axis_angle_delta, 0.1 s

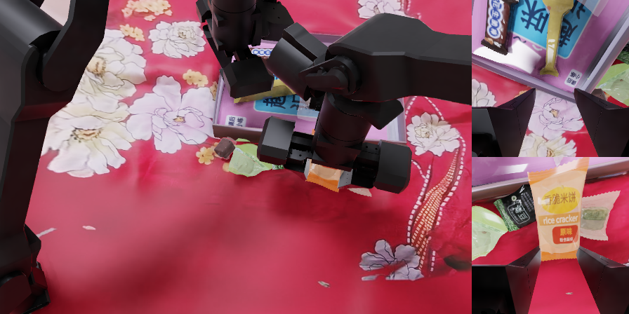R 211 -76 45, -1 -2 -100, -13 -99 2, 43. L 359 81 68, -4 3 -100, -90 -44 2, 50. Camera -50 10 549, 48 7 -87, 15 -99 0

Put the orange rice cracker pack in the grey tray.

right position: 5.4 -0.1 2.3; rotation: 0.31 -0.38 -0.87 3.4; gripper: 4.0
left position: -3.7 5.1 0.0; rotation: 0.00 0.00 1.00 21.8; gripper: 5.8
